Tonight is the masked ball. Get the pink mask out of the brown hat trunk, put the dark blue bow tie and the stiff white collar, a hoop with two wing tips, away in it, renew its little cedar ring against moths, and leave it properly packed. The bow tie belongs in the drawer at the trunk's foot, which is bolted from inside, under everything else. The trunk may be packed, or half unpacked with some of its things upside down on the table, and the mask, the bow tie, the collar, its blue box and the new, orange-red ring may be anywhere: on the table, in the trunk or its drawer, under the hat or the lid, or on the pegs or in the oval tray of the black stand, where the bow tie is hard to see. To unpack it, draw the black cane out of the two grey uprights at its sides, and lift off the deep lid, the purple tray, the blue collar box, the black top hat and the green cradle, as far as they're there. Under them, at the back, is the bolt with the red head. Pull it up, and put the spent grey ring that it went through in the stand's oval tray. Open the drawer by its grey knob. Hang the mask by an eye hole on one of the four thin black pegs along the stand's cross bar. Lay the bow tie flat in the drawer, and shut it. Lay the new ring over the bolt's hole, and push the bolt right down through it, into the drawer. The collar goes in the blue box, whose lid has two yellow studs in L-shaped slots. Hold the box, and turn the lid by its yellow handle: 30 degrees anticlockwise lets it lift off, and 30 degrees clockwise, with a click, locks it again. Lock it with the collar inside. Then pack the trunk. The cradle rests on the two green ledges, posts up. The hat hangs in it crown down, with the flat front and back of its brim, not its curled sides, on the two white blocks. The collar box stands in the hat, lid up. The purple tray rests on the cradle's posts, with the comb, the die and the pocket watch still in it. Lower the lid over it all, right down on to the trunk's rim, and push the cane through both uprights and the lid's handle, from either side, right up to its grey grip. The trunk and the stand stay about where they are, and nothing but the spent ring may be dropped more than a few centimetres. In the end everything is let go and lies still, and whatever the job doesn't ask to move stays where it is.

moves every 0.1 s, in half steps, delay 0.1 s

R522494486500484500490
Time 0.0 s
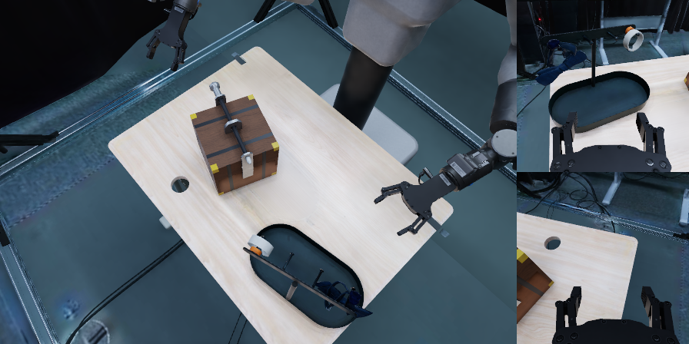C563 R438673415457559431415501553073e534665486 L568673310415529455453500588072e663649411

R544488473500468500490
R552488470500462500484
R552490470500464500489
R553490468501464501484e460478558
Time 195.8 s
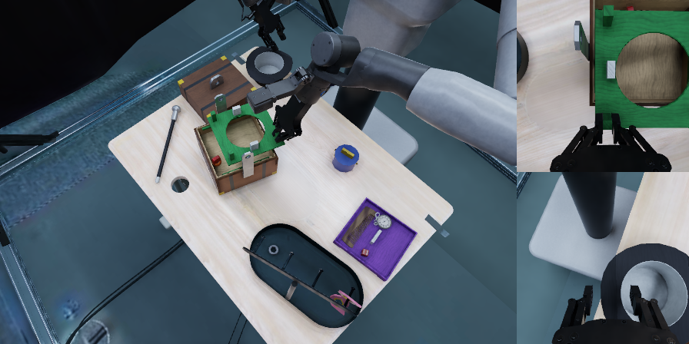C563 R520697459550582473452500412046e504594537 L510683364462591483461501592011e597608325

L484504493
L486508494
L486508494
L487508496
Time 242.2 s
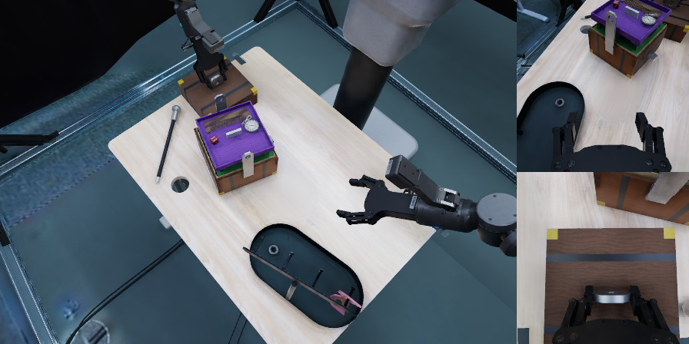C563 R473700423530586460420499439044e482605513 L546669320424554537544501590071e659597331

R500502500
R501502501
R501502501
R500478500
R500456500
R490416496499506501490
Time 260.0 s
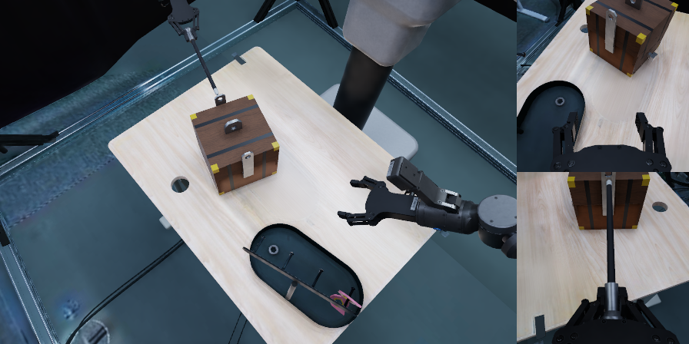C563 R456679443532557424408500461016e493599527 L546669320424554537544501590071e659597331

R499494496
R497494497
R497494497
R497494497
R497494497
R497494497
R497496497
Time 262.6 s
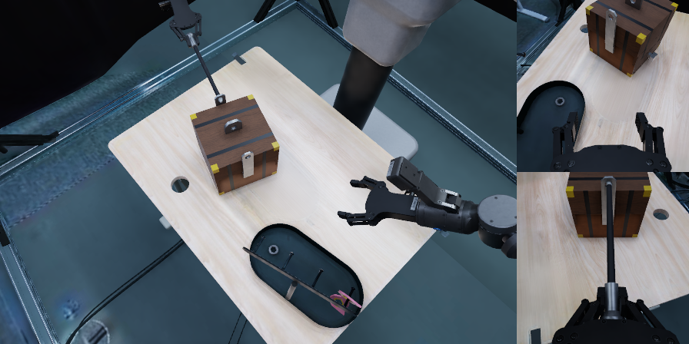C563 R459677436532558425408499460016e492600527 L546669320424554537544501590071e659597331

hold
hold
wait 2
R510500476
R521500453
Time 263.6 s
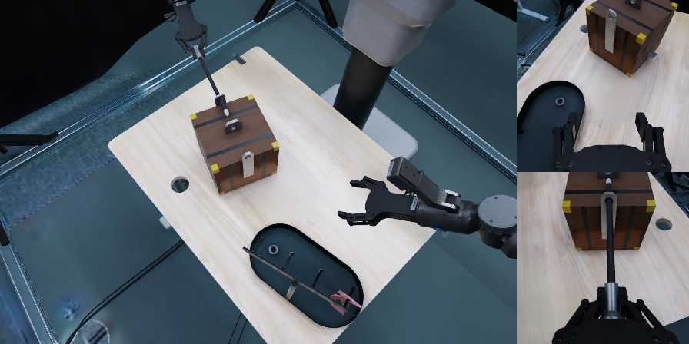C563 R464678422532558425408500461016e490602524 L546669320424554537544501590071e659597331

R529496439
R528496440
R517496463
R515496467
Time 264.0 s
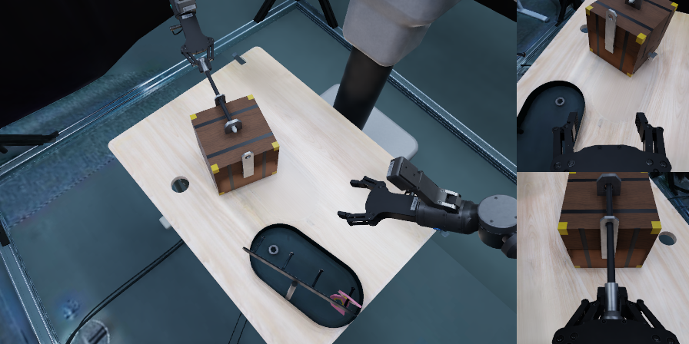C563 R469677412532558425408500460016e488605521 L546669320424554537544501590071e659597331

R515498464
R519496460
R511498477
R510498482
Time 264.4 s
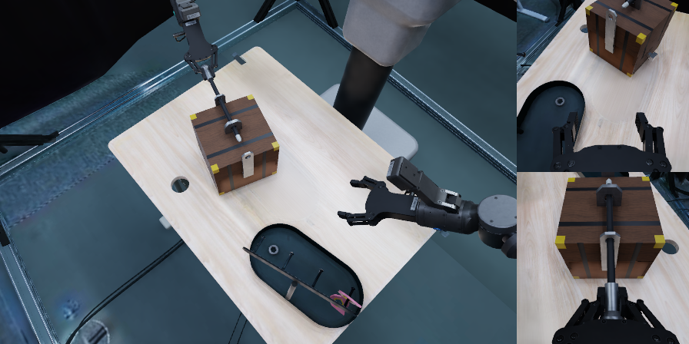C563 R472677406532558425408500460016e486607519 L546669320424554537544501590071e659597331

R510498482
R511496480
R508498486
R507498487
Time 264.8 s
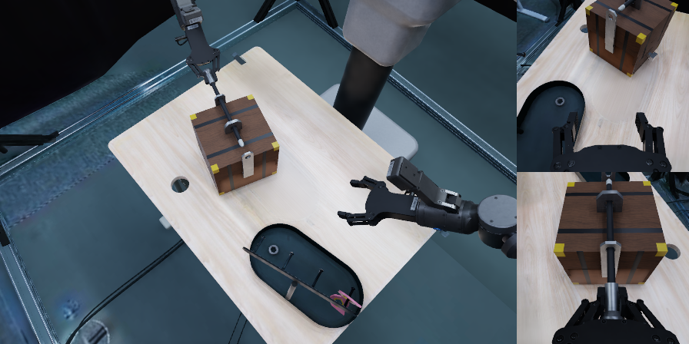C563 R473677403532558425408500461016e486608517 L546669320424554537544501590071e659597331

R507498487
R508498486
R507498487
R506498491
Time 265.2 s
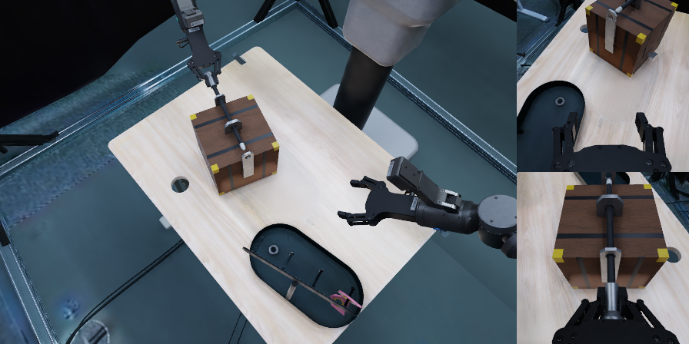C563 R474677400532558425408500461016e485609516 L546669320424554537544501590071e659597331

R503498494e503510500
R503498497e504510501
R503498497
hold
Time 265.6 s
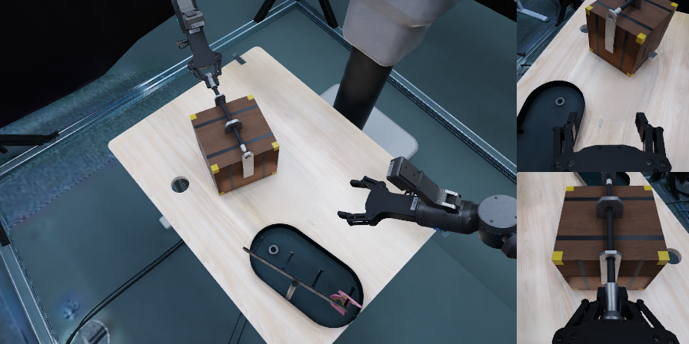C563 R474677400532558425408499461016e485610516 L546669320424554537544501590071e659597331

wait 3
R504498496
R506498491
R507498487
R507498487
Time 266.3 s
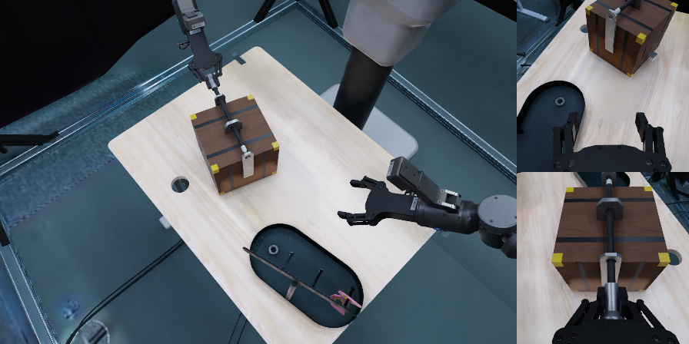C563 R475677399532558425408500461016e485610516 L546669320424554537544501590071e659597331

R507498487
R506498489
R506498489
R506498486
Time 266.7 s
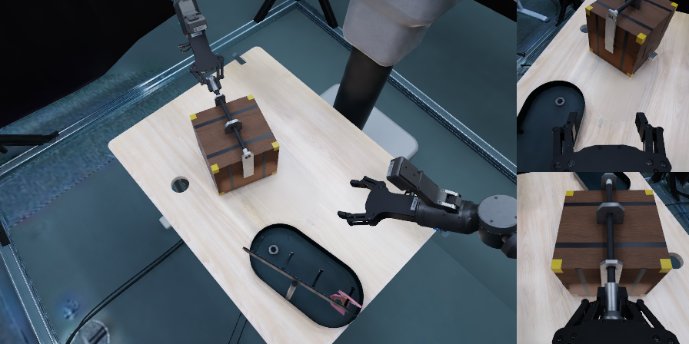C563 R476677396532558425408500461016e485611514 L546669320424554537544501590071e659597331

R506498486
R507498487
R506498489
R506498489
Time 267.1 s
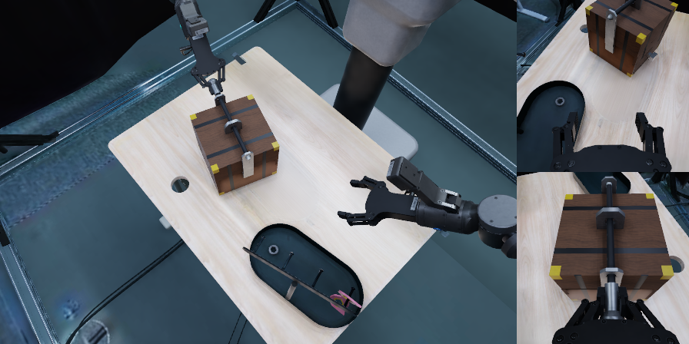C563 R477677394532558425408500461016e484612513 L546669320424554537544501590071e659597331

R506498489
R506498489
R506498489
R503498491
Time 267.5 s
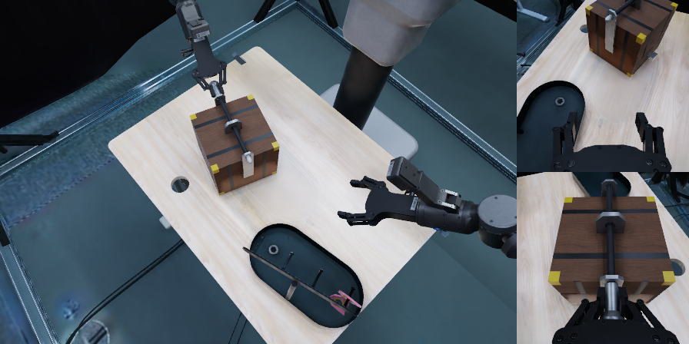C563 R478677392532558425408500461016e484613512 L546669320424554537544501590071e659597331

R501498496
R503498497
R503498497
R503498497
R500500500
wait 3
R500500500500500500514
R500500500500500500513
R500500500500500500511
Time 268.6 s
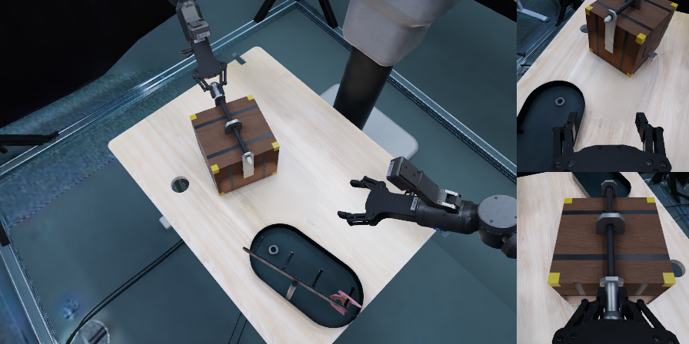C563 R478677392532558425408499460026e484613512 L546669320424554537544501590071e659597331

hold
hold
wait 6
R497476506
R496452510
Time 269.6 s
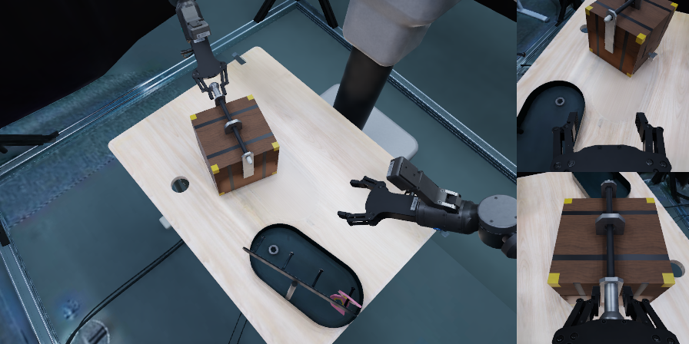C563 R478676392532558425408500460028e484611513 L546669320424554537544501590071e659597331

R485440527500500500511
R478442545500500500511
R471454555500502503524
R475464551499502501519
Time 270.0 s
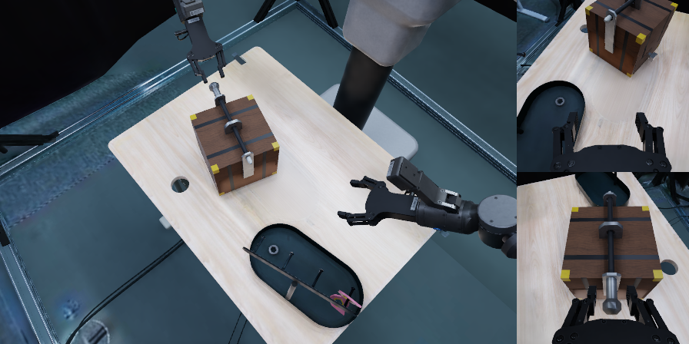C563 R474665400532558425408500461044e486606518 L546669320424554537544501590071e659597331

R481474543500500500512
R488486524
R487486519499500501517
R487486521500500500516
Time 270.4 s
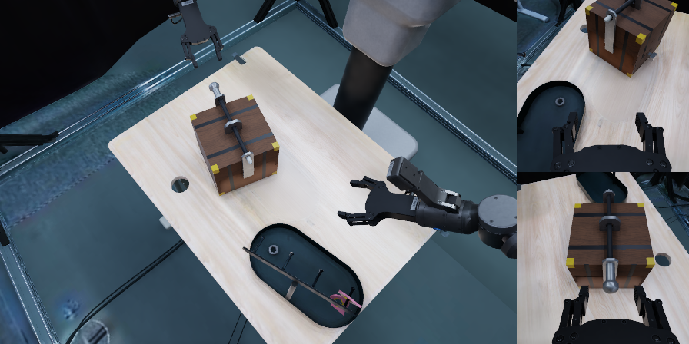C563 R472661406533558425408500460061e489602523 L546669320424554537544501590071e659597331

R486486523500502500511
R489490517
R492492514
R493492513
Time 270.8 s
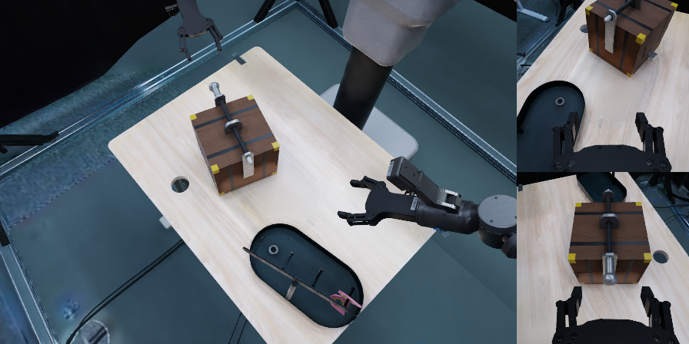C563 R470659410532558425408500460072e490601524 L546669320424554537544501590071e659597331

R492492511
R492494511
R492494511
R493494510
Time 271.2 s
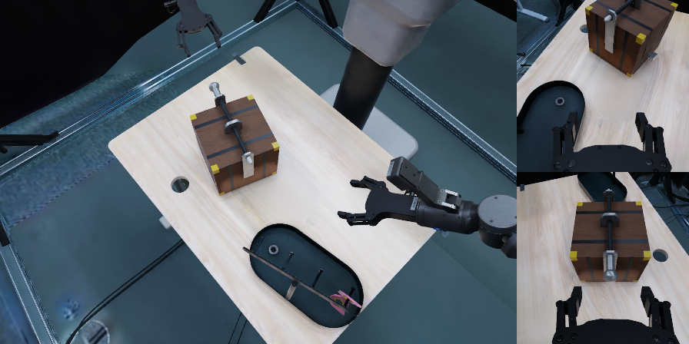C563 R469658412532558425408500461072e491600525 L546669320424554537544501590071e659597331

R494496506
R496498501
hold
hold
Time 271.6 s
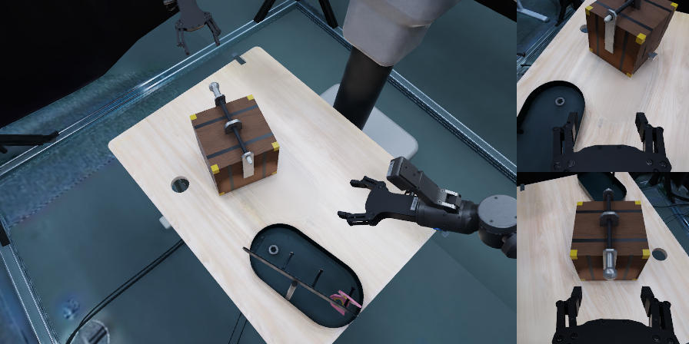C563 R469657412532558425408500461072e491599526 L546669320424554537544501590071e659597331

hold
hold
hold
hold
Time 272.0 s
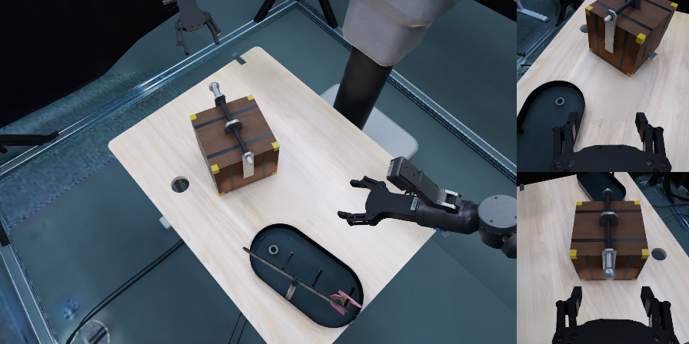C563 R469657412532558425408500461072e491599526 L546669320424554537544501590071e659597331

hold
hold
hold
hold
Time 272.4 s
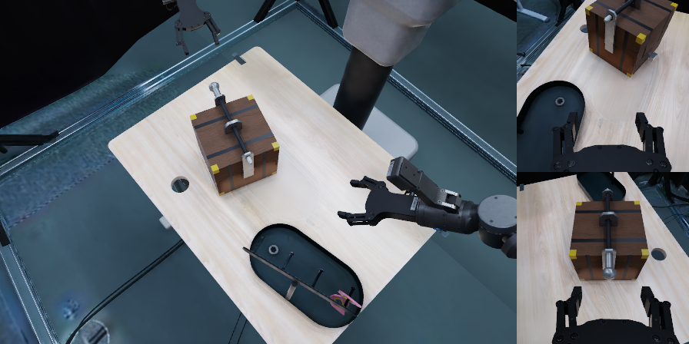C563 R469657412532558425408500461072e491599526 L546669320424554537544501590071e659597331

hold
hold
hold
hold
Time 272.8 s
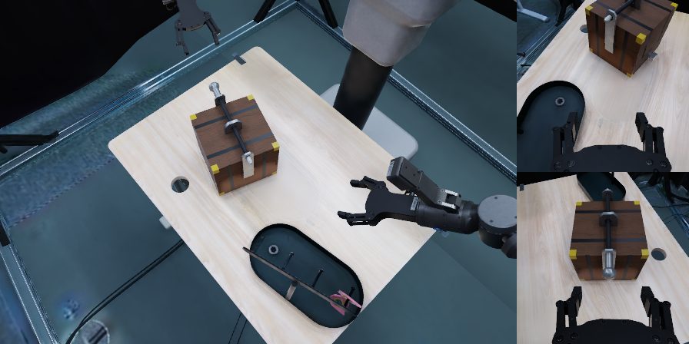C563 R469657412532558425408500461072e491599526 L546669320424554537544501590071e659597331

done
